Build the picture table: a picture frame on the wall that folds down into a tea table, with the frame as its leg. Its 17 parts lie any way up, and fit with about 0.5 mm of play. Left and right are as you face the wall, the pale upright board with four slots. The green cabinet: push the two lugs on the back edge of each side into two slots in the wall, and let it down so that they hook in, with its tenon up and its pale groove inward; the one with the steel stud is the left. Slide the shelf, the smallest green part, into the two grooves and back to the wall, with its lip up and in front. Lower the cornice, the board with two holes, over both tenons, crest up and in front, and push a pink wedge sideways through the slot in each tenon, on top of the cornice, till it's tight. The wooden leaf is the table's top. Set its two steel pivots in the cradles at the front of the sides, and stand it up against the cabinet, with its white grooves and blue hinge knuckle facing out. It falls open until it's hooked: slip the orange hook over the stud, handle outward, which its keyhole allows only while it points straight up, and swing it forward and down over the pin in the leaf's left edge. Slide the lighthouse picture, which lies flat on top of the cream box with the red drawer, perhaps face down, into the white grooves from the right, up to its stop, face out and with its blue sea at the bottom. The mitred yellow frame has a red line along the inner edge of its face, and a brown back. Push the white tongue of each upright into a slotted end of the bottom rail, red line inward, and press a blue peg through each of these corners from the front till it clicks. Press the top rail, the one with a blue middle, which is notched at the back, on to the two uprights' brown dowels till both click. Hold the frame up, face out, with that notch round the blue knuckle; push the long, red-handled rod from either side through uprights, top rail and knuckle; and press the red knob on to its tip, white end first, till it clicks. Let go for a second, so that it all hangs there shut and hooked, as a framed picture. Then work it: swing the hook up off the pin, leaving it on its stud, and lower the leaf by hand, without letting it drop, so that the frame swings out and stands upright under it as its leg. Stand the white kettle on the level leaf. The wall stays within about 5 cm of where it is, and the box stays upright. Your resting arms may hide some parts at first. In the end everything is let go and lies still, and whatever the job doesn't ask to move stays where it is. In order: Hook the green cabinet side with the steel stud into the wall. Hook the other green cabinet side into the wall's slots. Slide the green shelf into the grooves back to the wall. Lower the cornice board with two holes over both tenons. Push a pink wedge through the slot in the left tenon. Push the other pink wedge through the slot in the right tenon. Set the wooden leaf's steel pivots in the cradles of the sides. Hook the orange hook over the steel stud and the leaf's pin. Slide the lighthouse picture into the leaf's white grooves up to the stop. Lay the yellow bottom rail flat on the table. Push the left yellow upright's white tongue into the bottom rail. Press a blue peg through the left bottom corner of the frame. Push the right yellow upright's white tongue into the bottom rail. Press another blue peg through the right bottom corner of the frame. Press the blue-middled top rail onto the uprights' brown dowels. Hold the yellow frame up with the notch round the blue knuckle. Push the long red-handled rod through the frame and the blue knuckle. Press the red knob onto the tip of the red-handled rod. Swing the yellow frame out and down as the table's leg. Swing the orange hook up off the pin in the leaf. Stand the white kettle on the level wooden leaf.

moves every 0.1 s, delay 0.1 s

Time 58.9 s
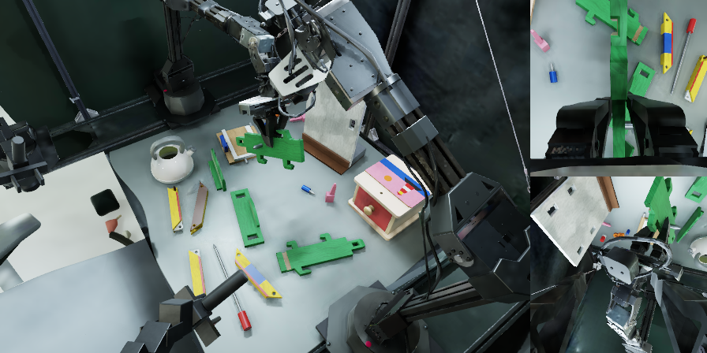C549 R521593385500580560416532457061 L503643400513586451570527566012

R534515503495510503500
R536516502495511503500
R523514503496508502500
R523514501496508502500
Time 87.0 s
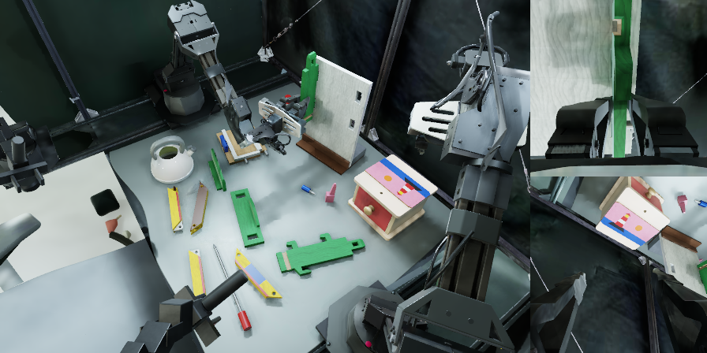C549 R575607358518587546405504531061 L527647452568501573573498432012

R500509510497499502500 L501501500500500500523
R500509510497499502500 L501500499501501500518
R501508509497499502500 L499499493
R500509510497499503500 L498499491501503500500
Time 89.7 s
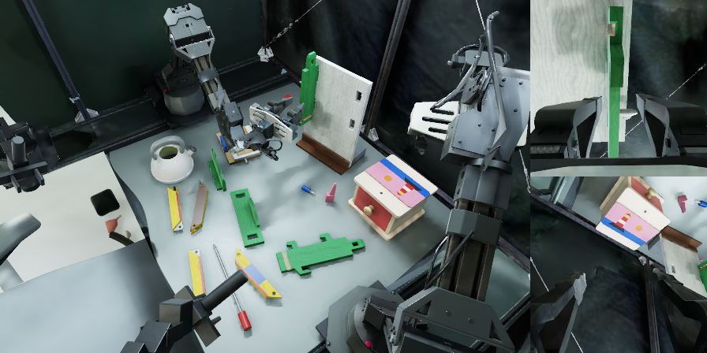C549 R575607358518587545405504531061 L521648448566502575575497434034

R500509510497499503500 L500498491
R500508510497499502500 L499499489502503501500
R500509510497499502500 L499499490502503500500
R500509510497499503500 L499499489501503500500
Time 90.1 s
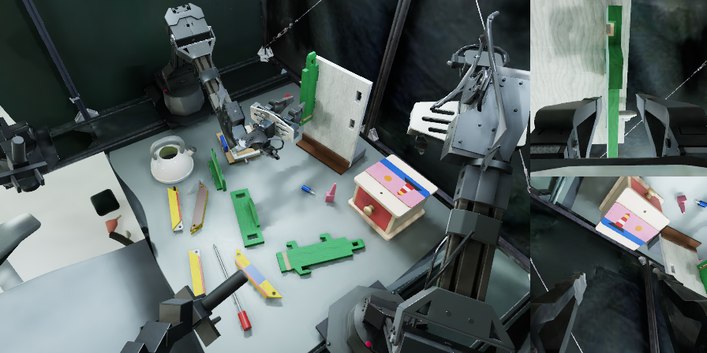C549 R575607358518587545405504531061 L521648449565501576576497435034

R500509510497499503500 L499499489501503500500
R500508510497499502500 L499498490501503500500
R500508510497499502500 L499499489501504501500
R501508510497499502500 L499499490501504501500
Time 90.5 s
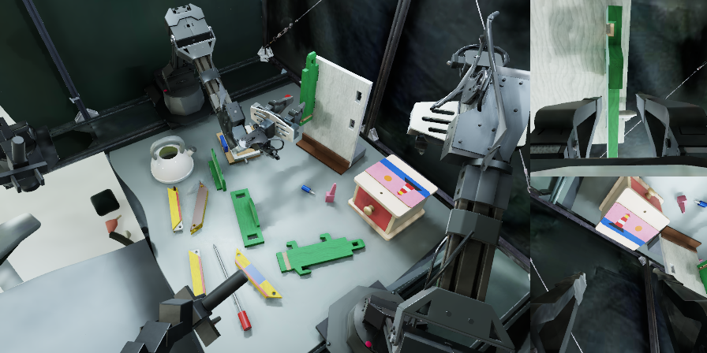C549 R575607358518587545405504531061 L521648448565501576576497435034

R500508510497499503500 L499499490501504500500
R500508510497499503500 L499498490501503500500
R500508511498499502500 L499498490502503500500
R500508511498499502500 L498498490501503500500
R500508511498499502500 L499499490501504501500
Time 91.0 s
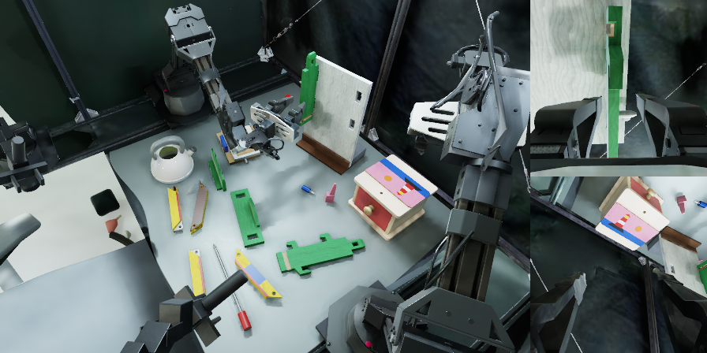C549 R575607358518587545405504531061 L521648448565501576576497435034

R500509510497499503500 L499498489501504500500
R500509510497499502500 L499499490501504500500
R500509510497499502500 L492497488499503501500
R500509510497499502500 L487496486496502502500
R499509510497498503500 L482493484494502502500
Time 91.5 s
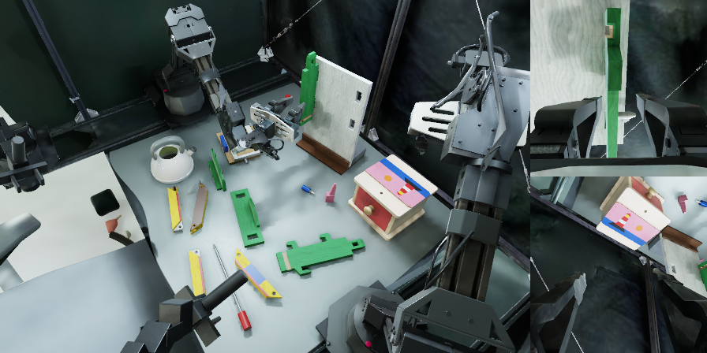C549 R575607358519587545405504531061 L520649449564503577577498436034

R499509510497498503500 L478489481493502501500
R500509510497499503500 L473484479487504503500
R500509510497499502500 L468481479482506506500
R501509510497499502500 L464479478479507507500
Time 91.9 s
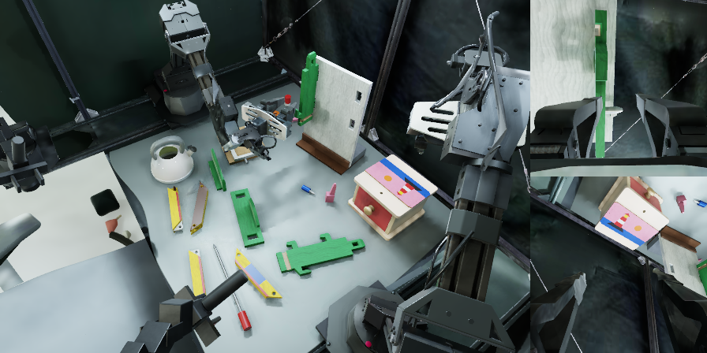C549 R575607358518587546405504531061 L512646446562516577578493438034

R501509510497499502500 L462481479479508508500
R500509510497499502500 L462484480479509509500
R500509510497499503500 L462485481480509510500
R500509510497499503500 L461486481480510510500
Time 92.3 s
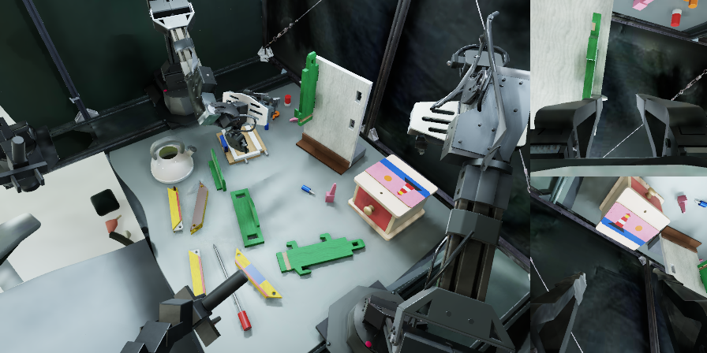C549 R575607358518587545405504531061 L500641442562542566577484438034

R500509510497499503500 L460487482481510510500
R500509510497499502500 L459488483482511511500
R501509510497499502500 L458488483482511511500
R501509510497499502500 L457488483482512511500
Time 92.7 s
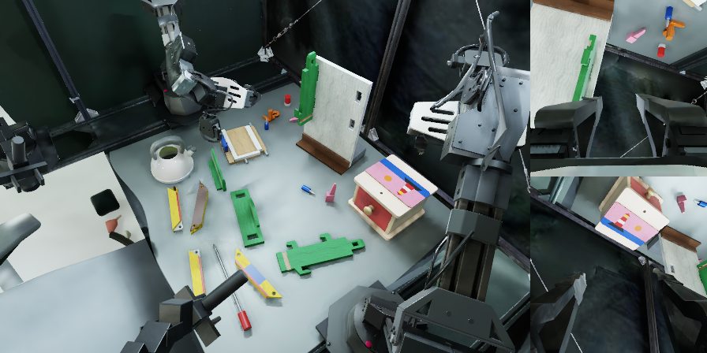C549 R575607358518587545405504531061 L488636439559563550575479438034

R501509510497499502500 L457488484482512512500
R500509510497499502500 L456488484482513512500
R500509510497499502500 L456487486483513512500
R500509510497499503500 L454487486483514512500
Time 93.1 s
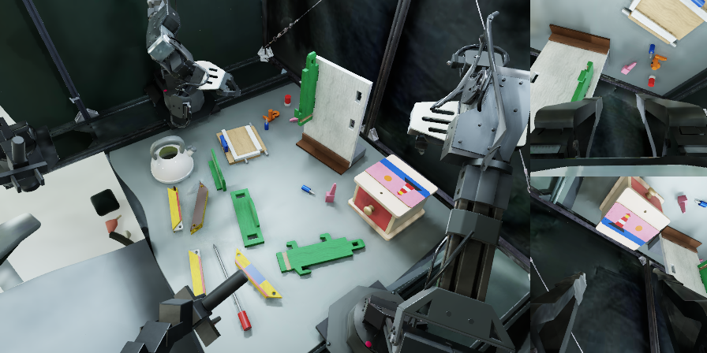C549 R575607358519587545405504531061 L474632437553580529573475437034

R500509510497499503500 L454487487484515511500
R500509510497499503500 L468492489489512507500
R500509510497499502500 L468491490490511507500
R500509510497499502500 L464490492488512509500
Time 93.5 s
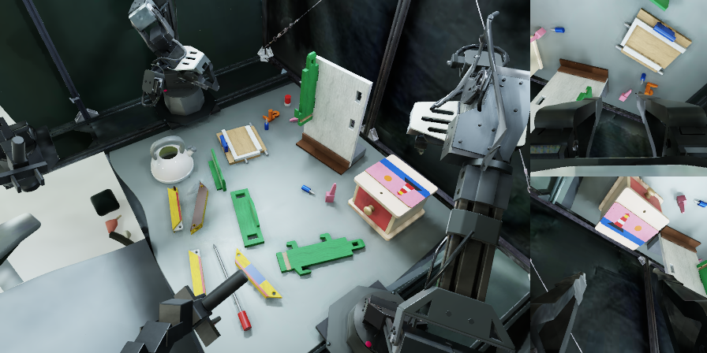C549 R575607358518587546405504531061 L463628436545589510570472435034

R500509510497499502500 L469492492491511507500
R500509510497499503500 L467491493490512508500
R500509510497499503500 L463489494488513509500
R500509510497499503500 L469491493491511507500
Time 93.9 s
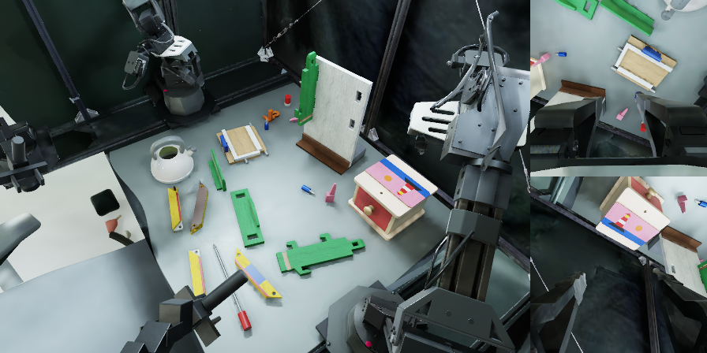C549 R575607358518587546405504531061 L453624436535593494568470433034

R500509510497499502500 L467490494490512508500
R500509510497499502500 L463488496489513509500
R501509510497499502500 L468490496491511507500
R500509510497499503500 L466489497491512508500
